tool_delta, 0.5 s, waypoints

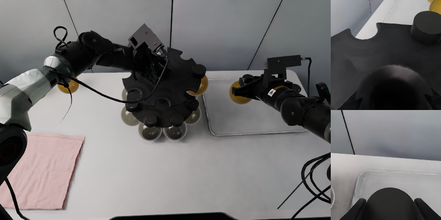R 265 476 422, -12 54 83, 99 0 15, 40. L 0 436 438, 72 58 38, 48 -2 -88, 38. Camera 687, 2 84 55, 100 -2 0

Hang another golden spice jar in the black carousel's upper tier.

R487424452519500488495 L500500500500500500497
